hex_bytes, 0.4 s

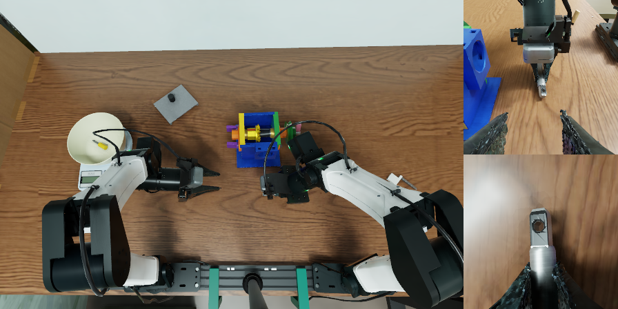R 104 773 162, -42 91 -5, -12 0 99, 16. L -73 666 167, 96 29 1, 2 -1 -100, 30. Camera 799, -4 94 34, 100 4 0

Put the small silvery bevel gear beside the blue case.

7F980481E800800800FFF800800800800800800AC8
